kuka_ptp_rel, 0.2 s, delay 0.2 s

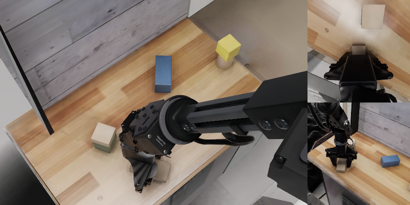R joints 12 12 47 -1 32 -19, 225 44 18, 0 0 -100, 51 -86 0, 35. Camera 94 157 568, 34 -31 -89, -67 -75 1

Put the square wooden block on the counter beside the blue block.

PTP_REL {A1 0.45, A2 -4.80, A3 -4.96, A4 0.86, A5 9.79, A6 -0.32}
GRIP(50.6)
